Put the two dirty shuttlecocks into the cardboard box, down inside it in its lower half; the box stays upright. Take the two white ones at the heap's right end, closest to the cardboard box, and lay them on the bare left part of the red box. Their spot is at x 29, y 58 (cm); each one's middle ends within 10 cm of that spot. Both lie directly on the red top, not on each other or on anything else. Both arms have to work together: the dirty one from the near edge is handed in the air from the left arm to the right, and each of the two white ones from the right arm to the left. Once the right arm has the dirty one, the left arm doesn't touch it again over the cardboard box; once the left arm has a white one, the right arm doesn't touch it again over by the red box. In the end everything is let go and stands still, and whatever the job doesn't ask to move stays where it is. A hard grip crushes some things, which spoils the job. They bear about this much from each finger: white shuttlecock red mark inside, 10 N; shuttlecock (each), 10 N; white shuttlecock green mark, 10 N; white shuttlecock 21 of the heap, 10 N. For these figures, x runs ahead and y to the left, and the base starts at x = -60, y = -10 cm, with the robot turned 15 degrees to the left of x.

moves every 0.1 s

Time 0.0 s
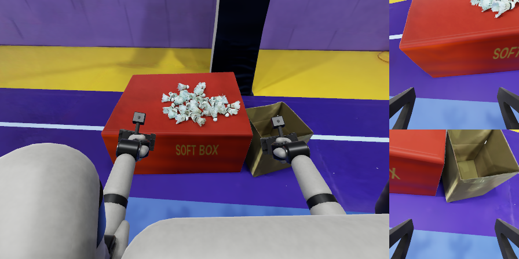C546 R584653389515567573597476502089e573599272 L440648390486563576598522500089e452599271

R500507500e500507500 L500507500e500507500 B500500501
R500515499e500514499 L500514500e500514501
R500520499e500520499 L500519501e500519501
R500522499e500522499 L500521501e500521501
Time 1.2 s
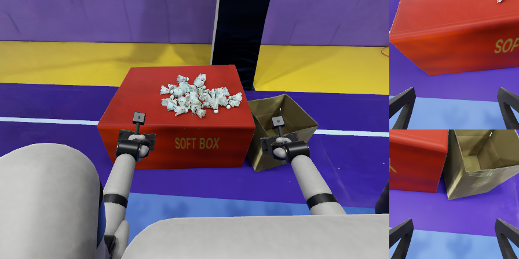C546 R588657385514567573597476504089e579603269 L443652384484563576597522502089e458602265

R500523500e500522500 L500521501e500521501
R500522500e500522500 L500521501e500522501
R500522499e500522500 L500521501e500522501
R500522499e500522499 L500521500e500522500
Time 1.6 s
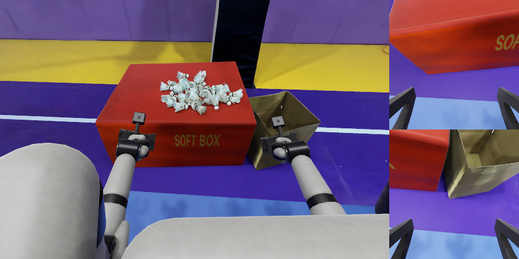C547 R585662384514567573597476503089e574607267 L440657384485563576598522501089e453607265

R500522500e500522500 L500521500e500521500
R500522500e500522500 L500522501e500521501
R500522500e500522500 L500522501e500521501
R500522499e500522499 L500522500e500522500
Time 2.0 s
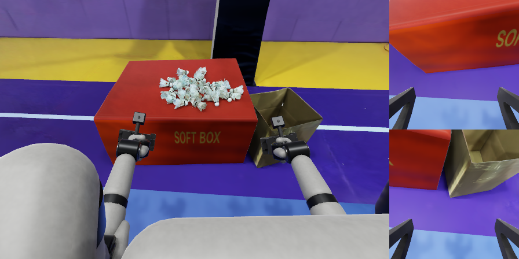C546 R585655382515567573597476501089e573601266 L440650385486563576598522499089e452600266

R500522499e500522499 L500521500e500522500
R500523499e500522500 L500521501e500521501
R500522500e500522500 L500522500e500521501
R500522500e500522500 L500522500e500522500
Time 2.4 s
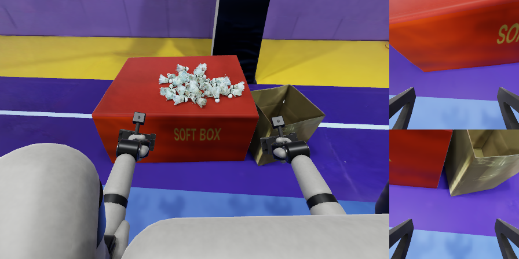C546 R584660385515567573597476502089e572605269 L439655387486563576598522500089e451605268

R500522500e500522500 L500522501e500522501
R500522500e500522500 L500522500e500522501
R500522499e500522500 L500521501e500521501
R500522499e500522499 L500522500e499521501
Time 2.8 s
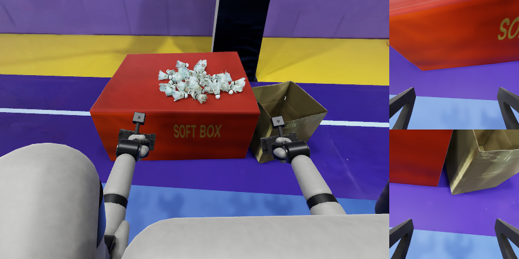C546 R582662385515567573597476502089e570607269 L437657387486563576598522500089e450607268

R500522500e500522500 L500522500e500521500
R500522500e500522500 L500521501e500522501
R500522500e500522500 L500521501e500522501
R500523499e500522500 L500522500e500521500
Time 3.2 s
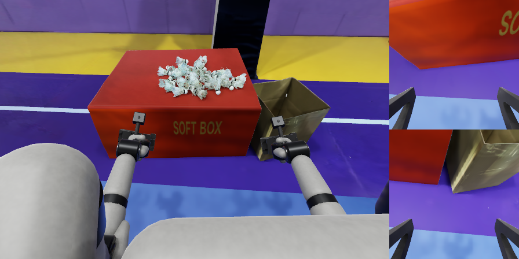C546 R586662384515567573597476502089e574607268 L441657386486563576598522500089e453607267

R500522499e500522500 L500522500e500521500
R500522500e500522500 L500522500e500521501
R500522500e500522500 L500522500e500522501
R500522500e500522500 L500522500e500522501
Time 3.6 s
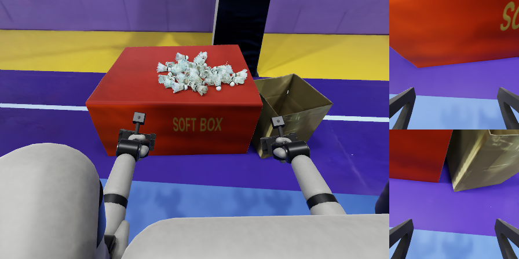C546 R586659384515567573597476502089e575604268 L442654385485563576598522500089e454604266

R500522500e500522500 L500522500e500522501
R500522499e500522500 L500522500e500521501
R500522499e500522499 L500522501e500521501
R500522500e500522500 L500522500e500522501
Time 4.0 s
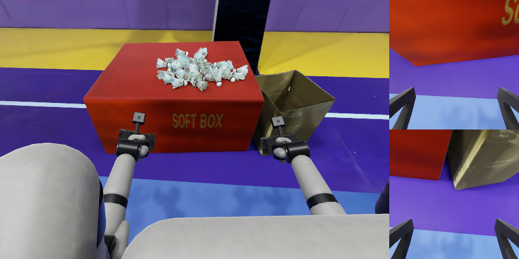C546 R588660383515567573597476502089e576605267 L443655384486563576598522500089e455605266

R500523500e500522500 L500521501e500522500
R500522500e500522500 L500522500e500522500
R500522500e500522500 L500522500e500521501
R500522499e500522500 L500521501e499521501
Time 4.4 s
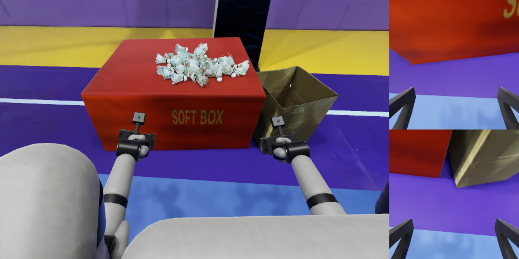C546 R588662383515567573597476502089e576607267 L443657385486563576598522500089e456607266

R500522499e500522499 L500521500e500521501
R500522500e500522500 L499522500e500522500
R500522500e500522500 L500522501e500522501
R500523500e500522500 L500522500e500522501
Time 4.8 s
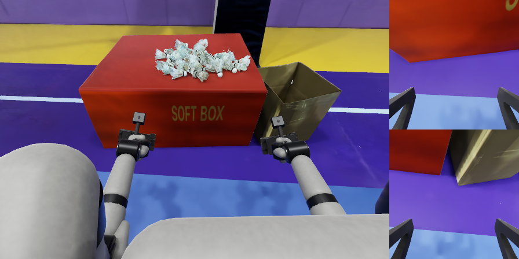C547 R587660382515567573597476501089e575606266 L442656385486563576598522499089e454605266

R500523499e500522500 L500521500e500521500
R500522499e500522499 L500522500e500521501
R500522500e500522500 L500521501e500521501
R500522500e500522500 L500522500e500522501
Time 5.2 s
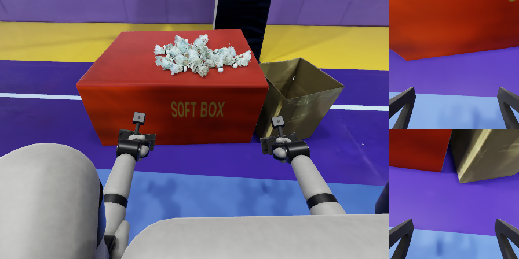C547 R588660384513567573597476504089e579605268 L443655382484563576597522502089e458605264

R500522500e500522500 L500522500e500522501
R500522499e500522500 L500522501e500521501
R500522499e500522499 L500522501e500521501
R500516500e500516500 L500515501e500516500
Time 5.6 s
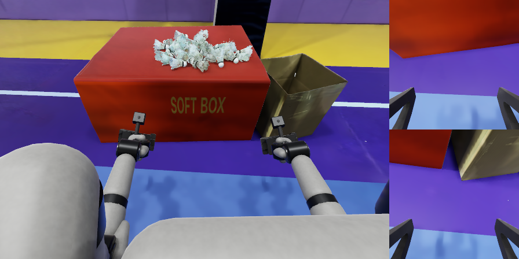C546 R588658383515567573597476502089e577603267 L443653384485563576598522500089e456602266

R500510500e500510500 L500509500e500510500
R500506500e500506500 L500505500e499506500
R500504500e500506499 L500504501e499505500
R499504500e500506499 L500504501e499506500
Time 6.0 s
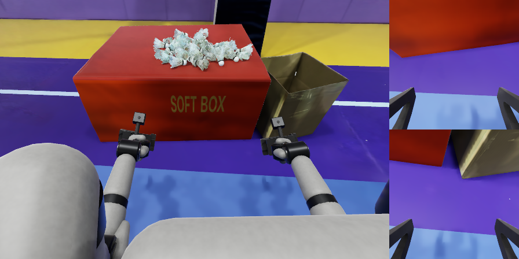C546 R588658383515567573597476502089e577602267 L443653384485563576597522500089e456602266

R499504500e500506500 L500505500e499506500
R500504500e500505500 L500504500e499504500
R500504500e500505500 L500503501e499504500
R500504500e501506500 L500503501e499505500
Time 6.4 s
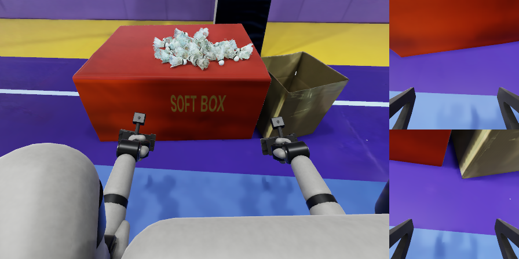C546 R588663385515567573597476502089e576607269 L443657387486563576597522500089e455607268

R499504500e501507499 L500503501e499506500
R500505500e501507499 L500504501e499506500
R500504500e500505500 L500504500e500505500
R500503500e501505500 L500504500e499505500
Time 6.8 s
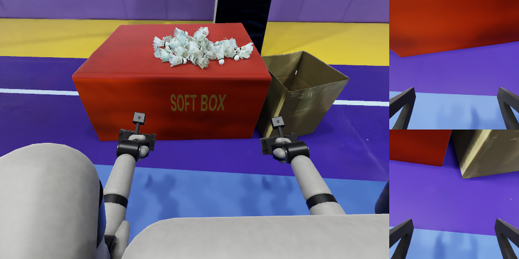C546 R588662385515567573597476502089e576607269 L443657387486563576597522500089e455607268

R500504500e501506499 L500503501e499505500
R500504500e501507499 L500504501e499506500
R500504500e501506499 L500504501e499505500
R499502500e500503500 Le499503500
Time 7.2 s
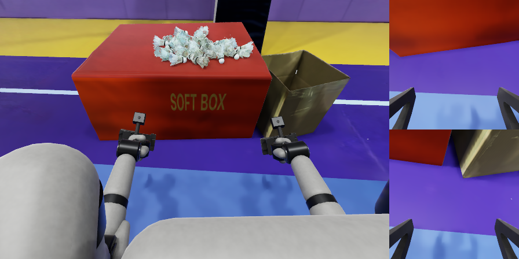C547 R586658382515567573597476502089e575603267 L442653383485563576597522501089e455603264

Re500502500 Le499502500
Re500502500 Le499502500
Re500502500 Le499502500
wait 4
R496499503500499501500e500500502
R486494510501497503500e500498507
R469487520502494506500e500494515
R451476531502491509500e500490524
R438467536502488510500e499485530
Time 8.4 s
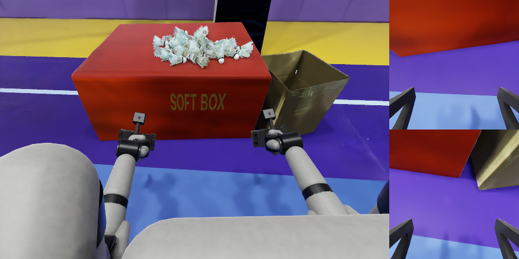C547 R572652390502566575598484511089e575600272 L442653383485563576597522501089e455603264

R425458538503484511500e498481535
R414450536502481512500e497475538
R408445529501480512500e496470541
R402439521500478510500e494464542
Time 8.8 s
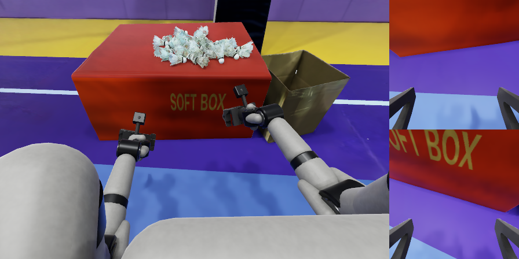C547 R535632401470563572593500538089e574589287 L442653383485563576597522501089e455603264

R401438509499476507500e492459541
R404439496498474505500e491454539
R410444484496474502500e490449535
R421452474495475498500e488445532
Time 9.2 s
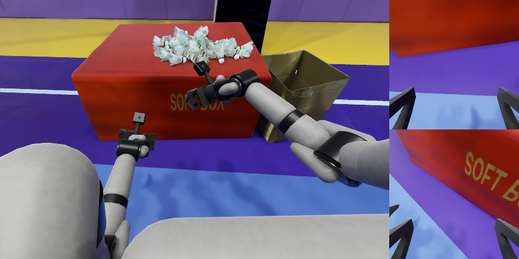C547 R496610396443564552572508568089e570571301 L442653383485563576597522501089e455603264

R433458466494477494500e486443526
R447467461493479491500e484442521
R461474461493481489500e484441515
R477481463494485487500e483442509
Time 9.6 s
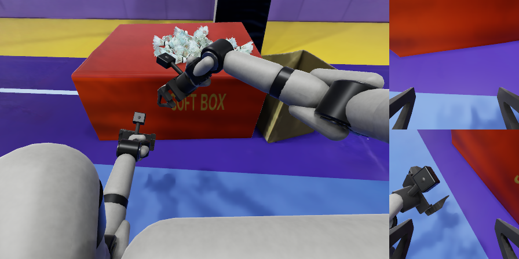C547 R476600378441576527550509586089e564548309 L442653383485563576597522501089e455603264

R491485467494488485500e483444504
R502488472495491484500e482448499
R509489478496495484500e482452495
R515489483496497484500e482456492
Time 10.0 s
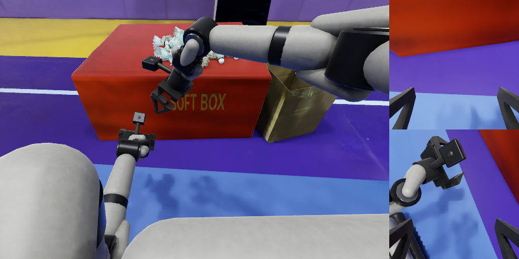C547 R477596366457589514542506591089e557527308 L442653383485563576597522501089e455603264

R519488488497499486500e484461490
R520487493499501488500e486466489
R519488495499502489500e488473490
R516489497499502491500e489479491
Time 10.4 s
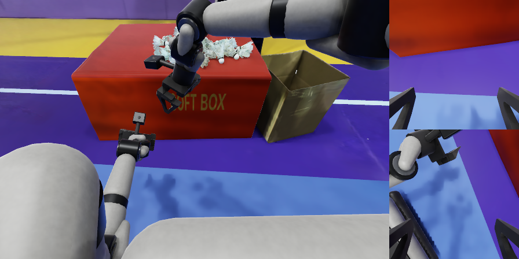C547 R485592364473595513544501590089e552515304 L442653383485563576597522501089e455603264

R511492498500501494500e492485493
R507496499500501497500e496491495
R503498500e498497498
hold
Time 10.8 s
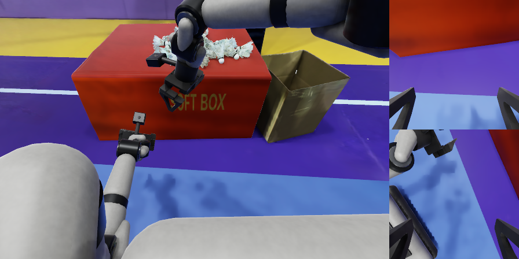C547 R488590363477596513545499589089e551511303 L442653383485563576597522501089e455603264

hold
hold
hold
hold
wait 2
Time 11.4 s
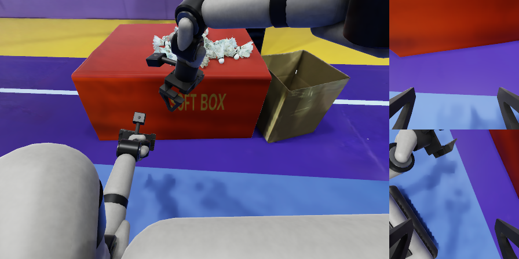C547 R488590363477596513545499589089e551511303 L442653383485563576597522501089e454603264

R500501499500500500460 L503493492498508503463
R500501500500500500460 L506485486496515505463
R500501500500500499460 L505479481494520507477
R500501500500500500480 L506481477493522508500
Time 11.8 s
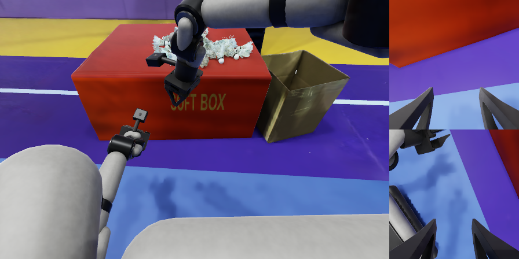C547 R488590363477596513545499589036e550511303 L444645379497566575593528478050e443599259

R500501499500500500495 L507482475493522509500
L507482474492522509500
L507481475492523509500
L506480476493523509500
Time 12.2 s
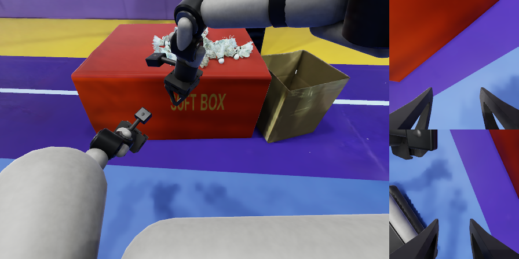C547 R488590363477596513545499589034e550511303 L448637369512574566578534447051e427588254

L507479476493523509500
L508477478494523508500
L509476479494523508500
L508477478494523509500
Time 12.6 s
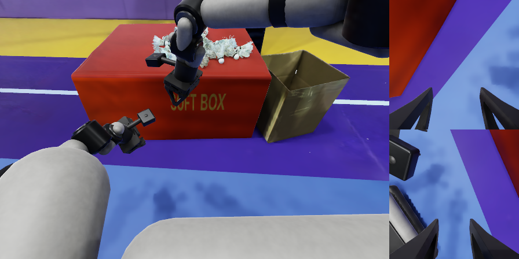C547 R488590363477596513545499589034e550511303 L452629360523582552552534422051e415572253

L506474480494523509500
L506474480494523508500
L506475479494523508500
L507475478494523509500e489447505
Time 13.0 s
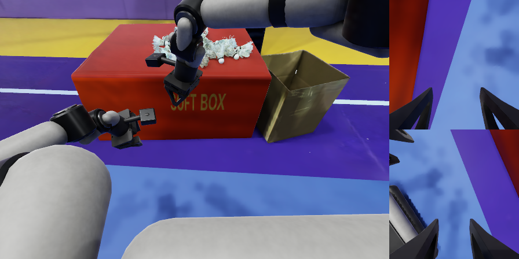C547 R488590363477596513545499589034e550511303 L455618351529589536521530407051e408554254

L507476478494523509500e493448505
L507475478494524509500
L507476477494523508500
L508476477494523508500
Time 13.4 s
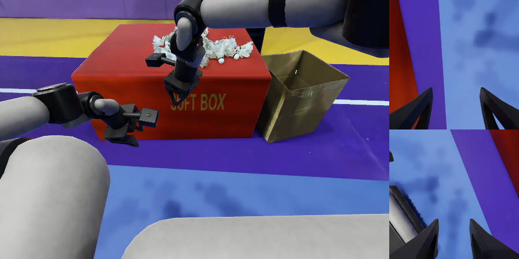C547 R488590363477596513545499589034e550511303 L459608342528595517486522403051e407537255

L507475479494523509500
L508475479494523508500
L508476479495523508500
L507475479495523508500
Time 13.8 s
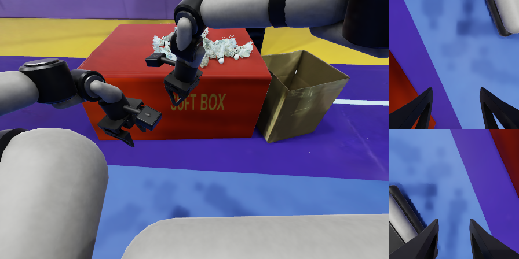C547 R488590363477596513545499589034e550511303 L462598333520598500454509412051e407530255

L506478482495521507500
L506481485496518506500
L506487490498513504500
L505491494499509503500e502496502
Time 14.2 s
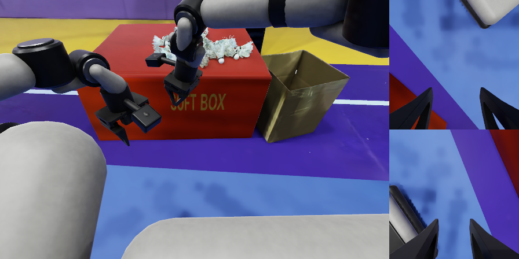C547 R488590363477596513545499589034e550511303 L464592327512599490436500423051e407530256

L503496497500505501500e502495501
L501495501
L500498501
L501504496
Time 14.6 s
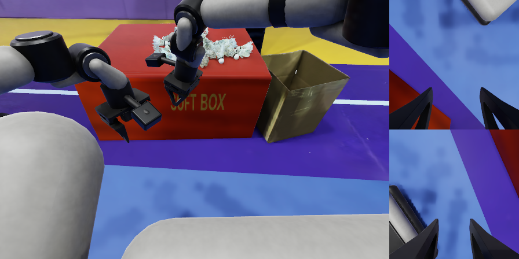C547 R488590363477596513545499589034e550511303 L464589328510599492434501425051e408529256

L501504497
L501504497
L501503498
L500502499
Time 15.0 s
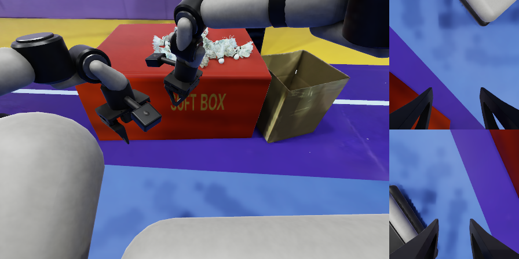C547 R488590363477596513545499589034e550511303 L464590327510599491433500426051e408529257

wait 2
B505499500
B510498500
B514497499
B517495499
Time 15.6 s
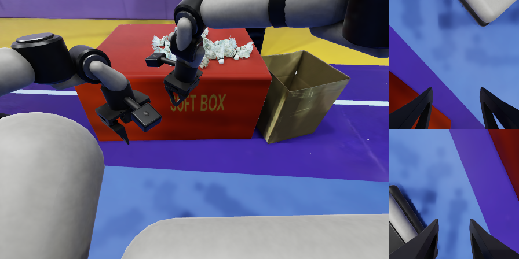C547 R490592367477596513544499590034e553512307 L467592332510599491433500425051e411530260

B518495499
B518494499
B518494498
B518494498
